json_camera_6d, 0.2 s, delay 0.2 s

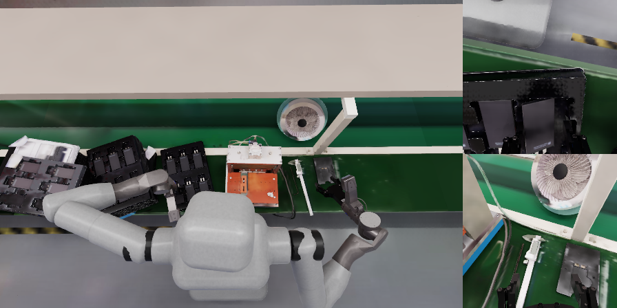R 412 124 1077, -31 -51 80, 93 -35 14, 70. L -261 198 1188, 1 36 93, -97 23 -8, 52. Camera 1206, -1 -36 -93
{"right": {"position": [0.412, 0.124, 1.077], "rotation": [-0.211, -0.788, -0.579, 0.926, -0.351, 0.141], "gripper": 0.070}, "left": {"position": [-0.261, 0.198, 1.188], "rotation": [0.241, 0.904, -0.353, -0.971, 0.227, -0.079], "gripper": 0.052}}

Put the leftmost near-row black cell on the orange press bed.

{"right": {"position": [0.412, 0.124, 1.077], "rotation": [-0.211, -0.788, -0.579, 0.926, -0.351, 0.141], "gripper": 0.070}, "left": {"position": [-0.269, 0.200, 1.190], "rotation": [0.251, 0.901, -0.354, -0.968, 0.237, -0.083], "gripper": 0.044}}
